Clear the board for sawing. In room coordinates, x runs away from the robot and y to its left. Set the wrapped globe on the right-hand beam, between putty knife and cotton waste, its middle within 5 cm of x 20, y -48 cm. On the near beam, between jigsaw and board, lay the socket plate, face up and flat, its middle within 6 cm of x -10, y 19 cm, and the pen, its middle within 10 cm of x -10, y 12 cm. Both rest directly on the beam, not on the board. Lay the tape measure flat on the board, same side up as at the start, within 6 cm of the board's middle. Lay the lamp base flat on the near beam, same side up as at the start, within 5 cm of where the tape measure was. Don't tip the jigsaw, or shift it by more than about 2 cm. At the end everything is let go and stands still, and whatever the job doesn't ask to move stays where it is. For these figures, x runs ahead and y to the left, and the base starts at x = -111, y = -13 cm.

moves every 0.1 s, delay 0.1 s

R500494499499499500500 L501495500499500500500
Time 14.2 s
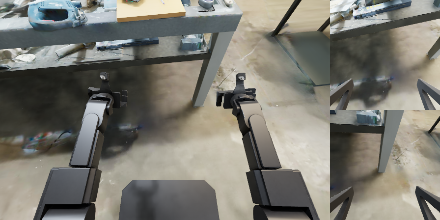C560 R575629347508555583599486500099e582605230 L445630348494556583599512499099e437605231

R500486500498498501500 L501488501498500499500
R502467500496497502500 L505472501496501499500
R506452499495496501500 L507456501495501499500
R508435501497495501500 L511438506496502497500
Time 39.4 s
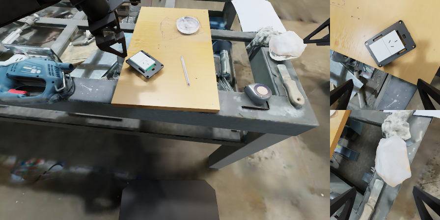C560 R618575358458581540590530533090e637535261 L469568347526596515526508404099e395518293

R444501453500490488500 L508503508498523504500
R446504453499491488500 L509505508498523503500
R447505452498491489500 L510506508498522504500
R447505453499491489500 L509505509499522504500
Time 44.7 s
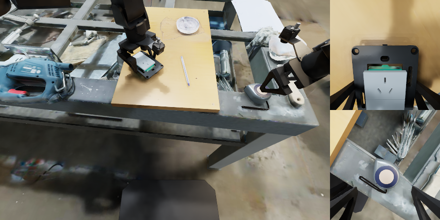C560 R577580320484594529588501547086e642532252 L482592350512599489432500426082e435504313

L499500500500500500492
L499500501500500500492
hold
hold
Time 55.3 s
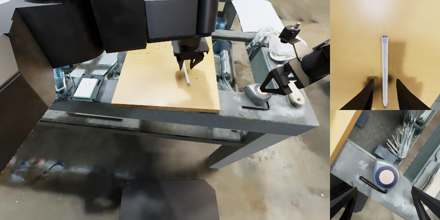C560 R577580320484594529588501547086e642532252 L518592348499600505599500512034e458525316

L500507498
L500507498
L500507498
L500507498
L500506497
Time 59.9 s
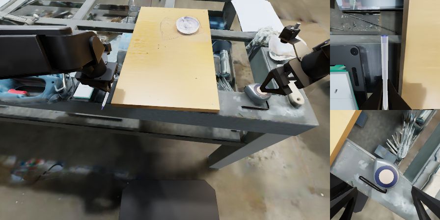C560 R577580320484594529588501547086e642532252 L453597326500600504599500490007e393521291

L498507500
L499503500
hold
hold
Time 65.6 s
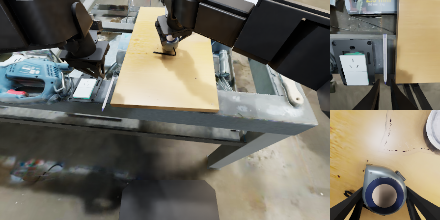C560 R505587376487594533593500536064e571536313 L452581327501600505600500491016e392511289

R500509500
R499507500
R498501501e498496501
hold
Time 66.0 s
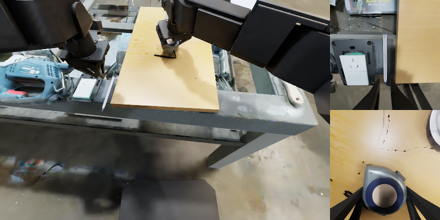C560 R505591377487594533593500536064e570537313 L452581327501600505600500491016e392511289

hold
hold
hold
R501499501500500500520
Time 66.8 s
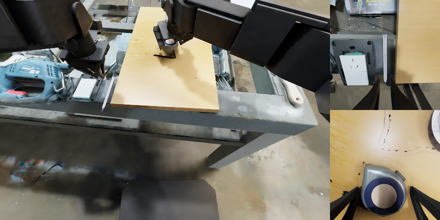C560 R505591377487594532593500536081e570536313 L452581327501600505600500491016e392511289

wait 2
R500494500
R500489500
R500477501
R499463502
R508462513505501502500
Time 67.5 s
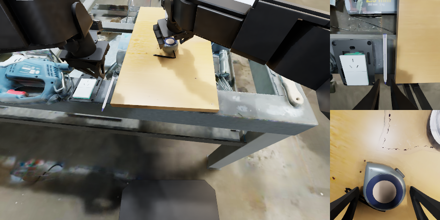C560 R505588376488594531593500536081e570535313 L452581327501600505600500491016e392511289

R519470521509503503500
R534491529511505504519
R540503534513505505519
R539508531511506504511
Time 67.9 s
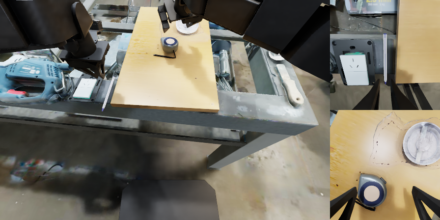C560 R511577385484588545594500534093e575531313 L452581327501600505600500491016e392511289

R537516526508507503500
R530513521507505502500
R526509518506504502500
R520506513504503501500
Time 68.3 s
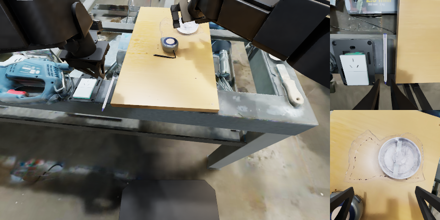C560 R521580395482580557596500529098e581534311 L452581327501600505600500491016e392511289

R516506508501503501500
R510504504
R508503502
R507503501
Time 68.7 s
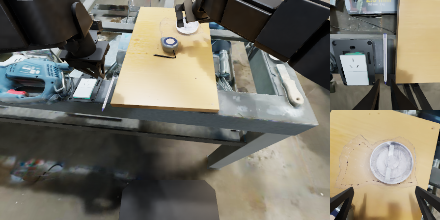C560 R524581397482579559596500528098e582535310 L452581327501600505600500491016e392511289

R507504501
R506503501
R503502500
hold
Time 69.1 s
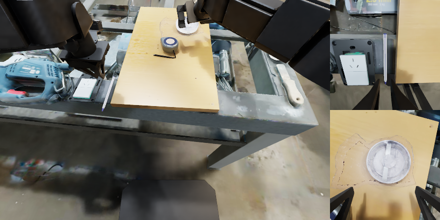C560 R526582398483579559596501527098e582536310 L452581327501600505600500491016e392511289

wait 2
R500505504
R499509508
R499518509499502499500
R493522507
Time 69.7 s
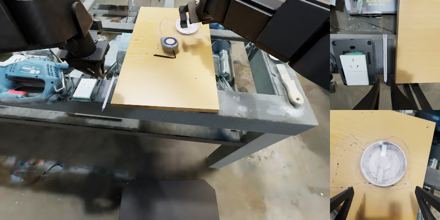C560 R528583400484578560597500526098e582536310 L452581327501600505600500491016e392511289

R487521505
R490517506
R495510508
R495507509
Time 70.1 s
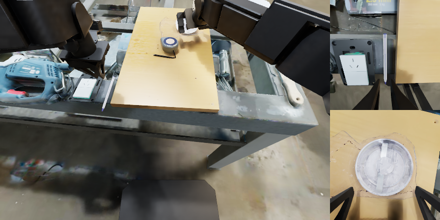C560 R527590403484579560597500525098e576538311 L452581327501600505600500491016e392511289

R494503510
R493501510
R494500509
R495498509
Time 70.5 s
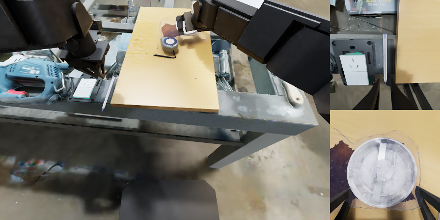C560 R527594406484580559597500525098e572538312 L452581327501600505600500491016e392511289

R495498506
R495498503
R495498501
R494498501
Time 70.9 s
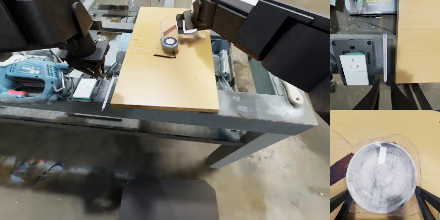C560 R527594408485580559597500525098e569537313 L452581327501600505600500491016e392511289

R494498501
R494498500
R495498500
R495498500
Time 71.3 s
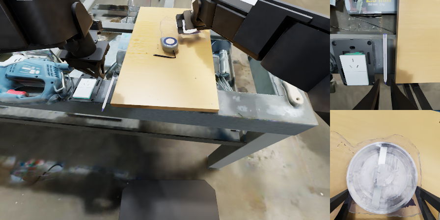C560 R526594408485580559597500525098e569537313 L452581327501600505600500491016e392511289

R495498500
R497498500
hold
R501498501
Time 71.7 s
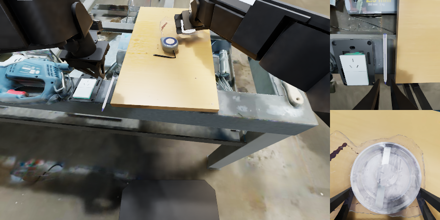C560 R525594408484580559597500526098e568537313 L452581327501600505600500491016e392511289

R501498501
R502499500
hold
hold
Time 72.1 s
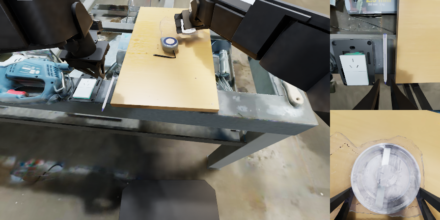C560 R525593408484579559597500526098e568537313 L452581327501600505600500491016e392511289

hold
R500501500500500500492
R500501500500500500492
R500501500500500500485
R500500500500500500485
R500500500500500500485
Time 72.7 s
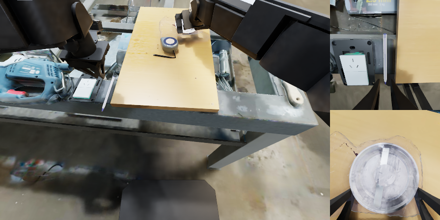C560 R525593408484579559597500526092e568537313 L452581327501600505600500491016e392511289

R500500500500500500492
R500500500500500500492
R500500500500500500492
hold
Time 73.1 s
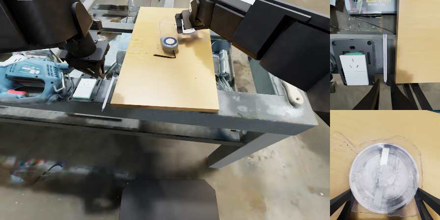C560 R525593408485579559597500525092e568537313 L452581327501600505600500491016e392511289

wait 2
R500496500
R500491500
R503481495
R506471491
R515473478502498501490
R519482466503498501490
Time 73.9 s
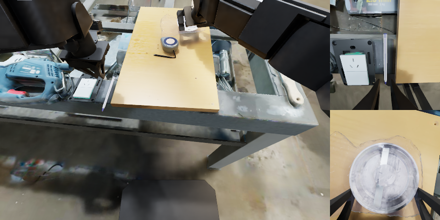C560 R528588405486580558597500524092e575536312 L452581327501600505600500491016e392511289

R521493453502497501490
R520504444500496500490
R519504441500496501490e552522468
R520498443501496501490e548519466
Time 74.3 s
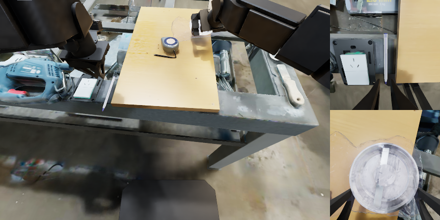C560 R539585388487580559597499523092e596539303 L452581327501600505600500491016e392511289

R520498444501497502490
R523498445502498501490
R524497445502498501490
R525498444
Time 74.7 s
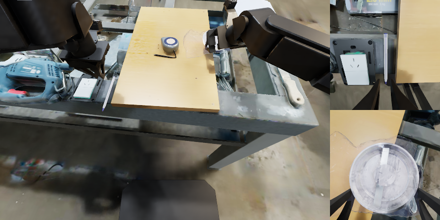C560 R550586367486579559597500524092e614544290 L452581327501600505600500491016e392511289

R526498444
R526498445
R526498445e534499452
R526498445e532496450
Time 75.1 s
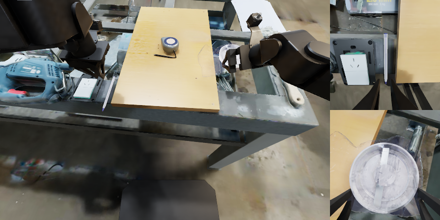C560 R562587347486579559597499524092e628542273 L452581327501600505600500491016e392511289

R526499444
R528498445
R525499450
R522500455
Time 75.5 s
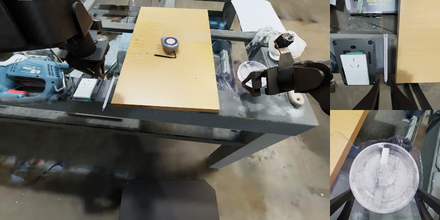C560 R573587326485579560597500524092e639538255 L452581327501600505600500491016e392511289

R516504464
R514507470
R507514482
R503519490
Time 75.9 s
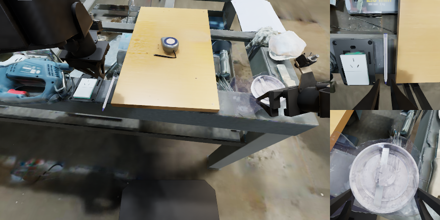C560 R580590314485578560597499524092e644529243 L452581327501600505600500491016e392511289

R500519495
R501518497
R500514500
R500513500
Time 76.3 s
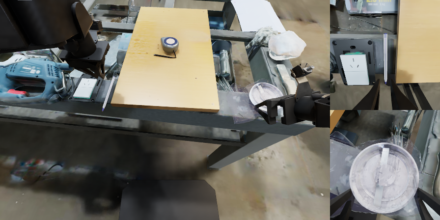C560 R580595312485578560597500525092e644530242 L452581327501600505600500491016e392511289

R500509500
R501506500
R500503500
R500502500e500506497
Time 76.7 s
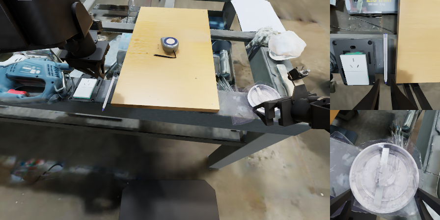C560 R580597312485579560597500525092e644531243 L452581327501600505600500491016e392511289

R500503500
R499502501
R501500502
hold
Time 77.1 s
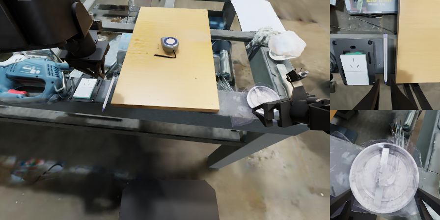C560 R580598311485579559597500525092e644533242 L452581327501600505600500491016e392511289

hold
R501501501
R500503500
R500503499499500500514
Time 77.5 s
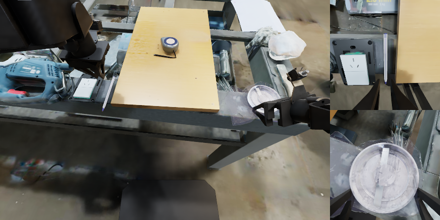C560 R580598312485579560597499525092e644533242 L452581327501600505600500491016e392511289

R499502499499499500509
R499502500500500500507
hold
hold
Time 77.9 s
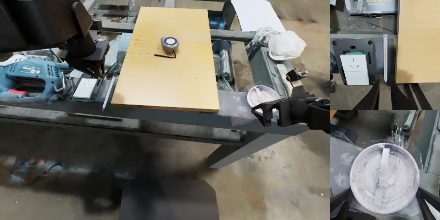C560 R580598312485579560597499526098e644533242 L452581327501600505600500491016e392511289

R500501498
hold
R502495495
R502489492
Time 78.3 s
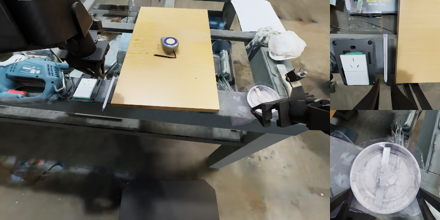C560 R580599312485579560597499526098e644533242 L452581327501600505600500491016e392511289

R503474490
R502461489
R500457493
R498460497503498500500
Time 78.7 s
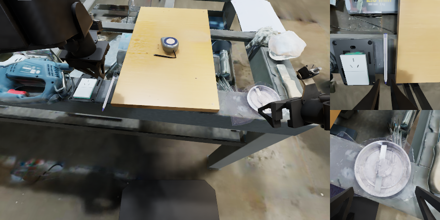C560 R582591308486580558597500524098e645527239 L452581327501600505600500491016e392511289

R497471498
R499479499
R498488499
R499492500
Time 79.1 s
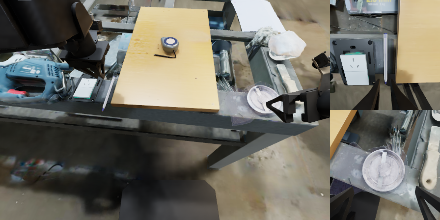C560 R582583308485579559597499525098e646522237 L452581327501600505600500491016e392511289

R499494499
R499494499
R499494499
R499494499
R499496500
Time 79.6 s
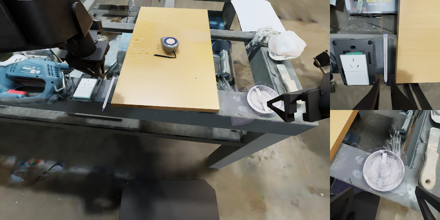C560 R581582308485579559597499525098e646521237 L452581327501600505600500491016e392511289

R499498500
hold
hold
hold
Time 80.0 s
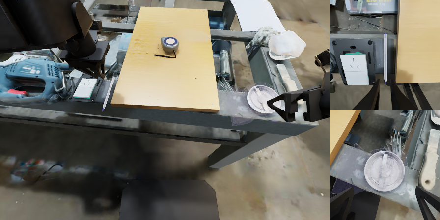C560 R581581308485579560597499526098e646521237 L452581327501600505600500491016e392511289

hold
hold
hold
hold
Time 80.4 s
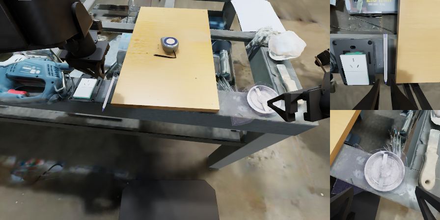C560 R581581308485579560597499526098e646521237 L452581327501600505600500491016e392511289

hold
hold
hold
hold
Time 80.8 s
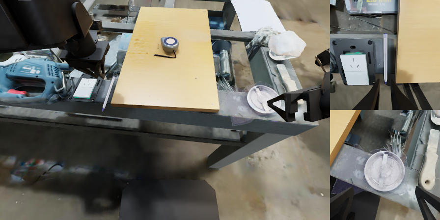C560 R581581308485579560597499526098e646521237 L452581327501600505600500491016e392511289

hold
hold
hold
hold
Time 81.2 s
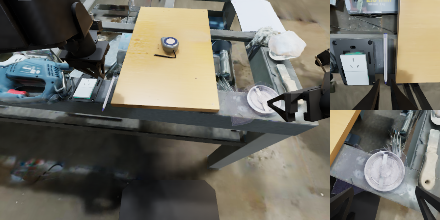C560 R581581308485579560597499526098e646521237 L452581327501600505600500491016e392511289

done
